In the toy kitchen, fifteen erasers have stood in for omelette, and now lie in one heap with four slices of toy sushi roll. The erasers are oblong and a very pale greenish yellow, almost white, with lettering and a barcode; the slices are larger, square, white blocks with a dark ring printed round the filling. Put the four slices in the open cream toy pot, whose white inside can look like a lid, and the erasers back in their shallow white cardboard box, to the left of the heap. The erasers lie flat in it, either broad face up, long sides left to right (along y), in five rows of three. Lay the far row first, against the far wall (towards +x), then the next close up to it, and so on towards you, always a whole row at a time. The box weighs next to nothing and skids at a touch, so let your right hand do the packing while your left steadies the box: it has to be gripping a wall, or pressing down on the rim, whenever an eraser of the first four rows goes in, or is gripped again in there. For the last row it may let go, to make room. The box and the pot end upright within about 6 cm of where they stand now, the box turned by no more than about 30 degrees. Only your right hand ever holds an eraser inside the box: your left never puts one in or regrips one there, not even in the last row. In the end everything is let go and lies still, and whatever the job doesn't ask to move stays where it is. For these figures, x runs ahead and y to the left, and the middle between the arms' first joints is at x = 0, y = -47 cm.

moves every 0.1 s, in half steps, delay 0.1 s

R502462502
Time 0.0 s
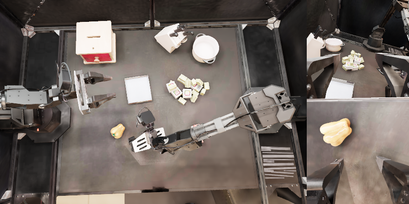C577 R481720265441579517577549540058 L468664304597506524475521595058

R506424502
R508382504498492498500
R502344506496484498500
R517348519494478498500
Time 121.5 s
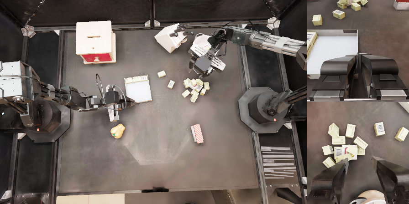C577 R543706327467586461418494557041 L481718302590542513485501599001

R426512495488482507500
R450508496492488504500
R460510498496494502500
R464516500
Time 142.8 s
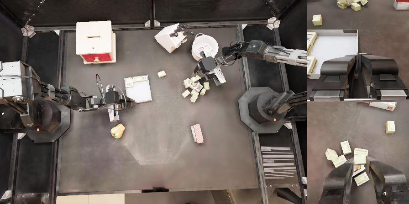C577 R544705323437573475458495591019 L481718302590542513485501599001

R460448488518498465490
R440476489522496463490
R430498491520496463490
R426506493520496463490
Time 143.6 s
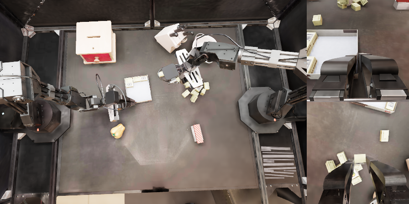C577 R525699320476597492459497591019 L481718302590542513485501599001

R448554496515498469490
R460554496513498477490
R470548497509498484490
R476536499506498490490
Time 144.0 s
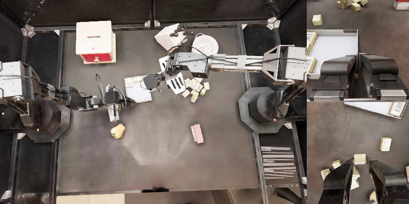C577 R518708319495600500459498591019 L481718302590542513485501599001

R482528501504498494490
R490524500500498494490
R492518498
R494516498
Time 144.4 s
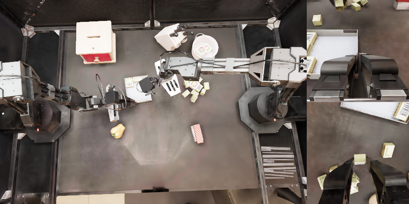C577 R516714319501600501458499591019 L481718302590542513485501599001

R492514500500498498490
R492514500
R492514500500500498490
R494514500
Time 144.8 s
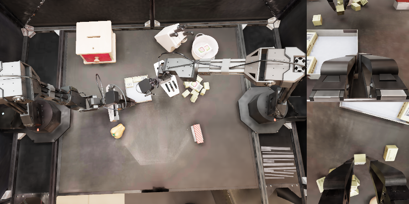C577 R516717319503600501458501591019 L481718302590542513485501599001

R492508500
R492502500
R494500500
R494498500
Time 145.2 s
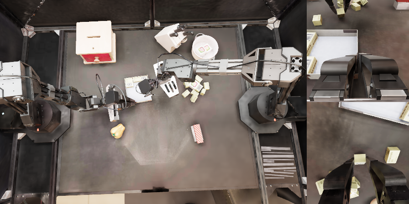C577 R516718319504600501458501591019 L481718302590542513485501599001

R492498500
R496498498
R496498498
hold
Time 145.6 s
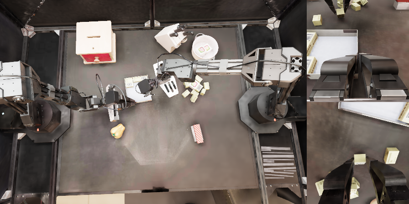C577 R515718319503600501458501591019 L481718302590542513485501599001

hold
hold
hold
R500498500500500500514
R500500500500500500510
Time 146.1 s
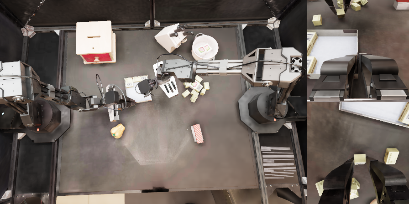C577 R515718319503600501458500591020 L481718302590542513485501599001

R500500500500500498506
hold
hold
hold
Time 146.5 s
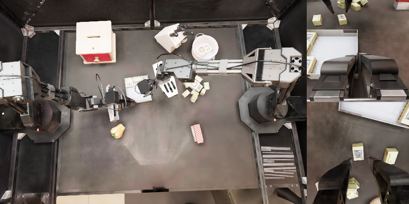C577 R515718319503600501458500591028 L481718302590542513485501599001

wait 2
R500480502502500504500
R500460500502500510500
R502462502497500522500
R508472502491500532500
R512488507486502535500
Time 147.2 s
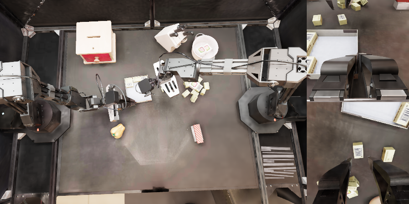C577 R514715318496600500457498590028 L481718302590542513485501599001

R515492513486506535500
R516492511486506535500
R516494509486504535500
R516494509486506535500
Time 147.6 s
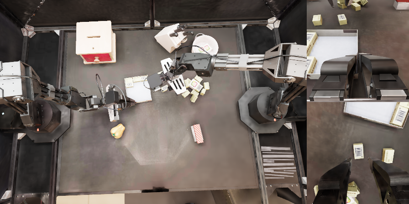C577 R516714319475597492457497590028 L481718302590542513485501599001

R516494509484506535500
R512496509489506524500
R510496506494508510500
R508498502498506504500
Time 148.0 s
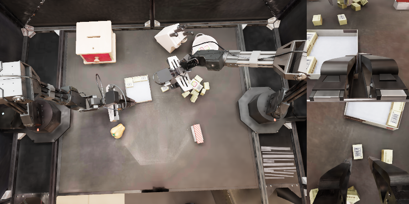C577 R517713320459590485458496591028 L481718302590542513485501599001

R508498500
R508498500
R508498500
R506500502
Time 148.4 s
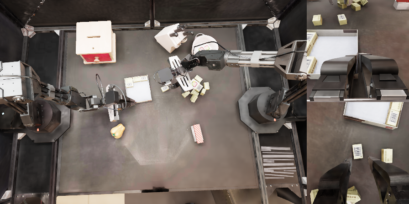C577 R517713320458589485460496591028 L481718302590542513485501599001

hold
hold
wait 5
R486506491500494500500
R473510487502488500500
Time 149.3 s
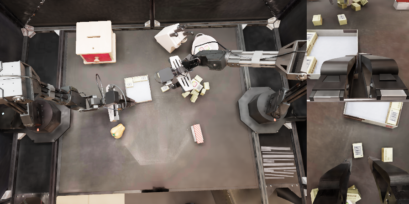C577 R517713320457589485460496591028 L481718302590542513485501599001

R468512489502488500500
R477518487500492498500
R486520489498496496500
R490524494
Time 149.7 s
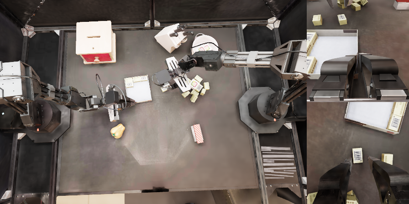C577 R515715319458589484456495590028 L481718302590542513485501599001

R492522494498498496500
R492516496
R490516494498498496500
R490518496
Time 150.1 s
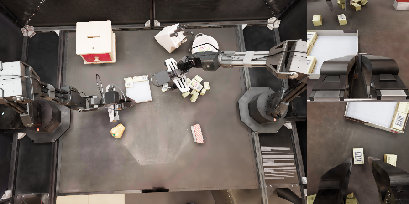C577 R515717319460590484456497590028 L481718302590542513485501599001

R492518496
R492518494498496496500
R492518496
R492514496
